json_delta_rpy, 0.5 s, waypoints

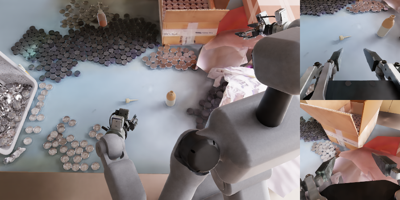R 536 -324 276, 77 23 -60, 29 -96 0, 88. L 369 318 128, 67 -43 -60, -55 -84 0, 50. Camera -226 450 1243, 48 -19 -85, -36 -93 0

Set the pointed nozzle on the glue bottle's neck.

{"left": {"position": {"x": 85.3, "y": -17.3, "z": -16.3}, "rotation": {"roll": 12.2, "pitch": 17.6, "yaw": -23.9}, "grip": 0.55}}
